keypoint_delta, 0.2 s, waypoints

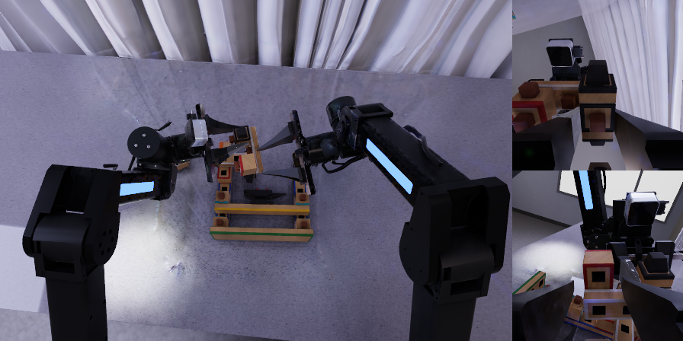R 7 526 266, -98 17 -15, -19 -25 95, 47. L -42 532 327, 98 -6 17, -18 -27 95, 31. Camera 709, -2 91 42, 100 2 0

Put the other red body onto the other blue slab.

R498500500499495503501497494 L502501500502504486497496511
